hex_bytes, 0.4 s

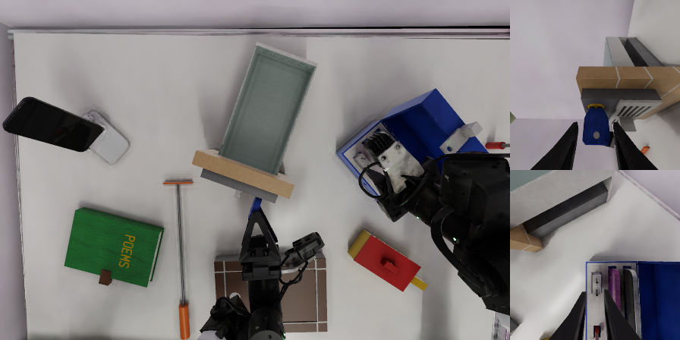R 211 498 -37, -32 87 37, 76 0 66, 25. L -7 456 -119, -9 0 100, -1 100 0, 46. Camera 599, -2 100 -8, 100 2 0

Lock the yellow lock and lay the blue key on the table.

800800800800800800BF57FE80580380080080080D
